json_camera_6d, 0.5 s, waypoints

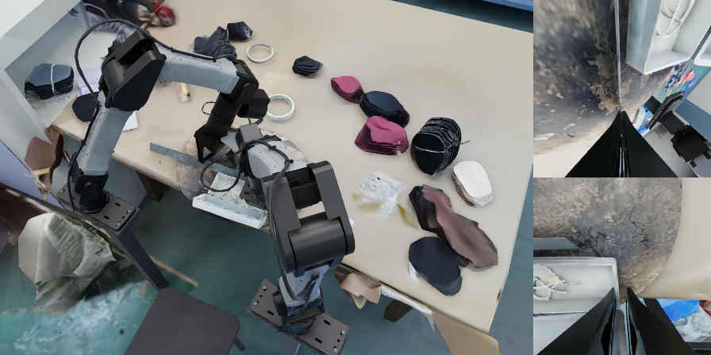R 6 68 933, 9 45 89, 93 28 -24, 16. L -163 -50 1007, -43 71 56, -32 46 -83, 2. Camera 869, -1 -53 -85
{"right": {"position": [0.006, 0.068, 0.933], "rotation": [0.355, -0.850, 0.389, 0.930, 0.279, -0.239], "gripper": 0.016}, "left": {"position": [-0.163, -0.050, 1.007], "rotation": [0.845, 0.534, -0.032, -0.321, 0.459, -0.828], "gripper": 0.002}}

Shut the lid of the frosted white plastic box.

{"right": {"position": [-0.030, 0.034, 0.864], "rotation": [0.357, -0.865, 0.352, 0.930, 0.293, -0.222], "gripper": 0.016}, "left": {"position": [-0.163, -0.051, 1.006], "rotation": [0.846, 0.532, -0.035, -0.324, 0.461, -0.826], "gripper": 0.000}}
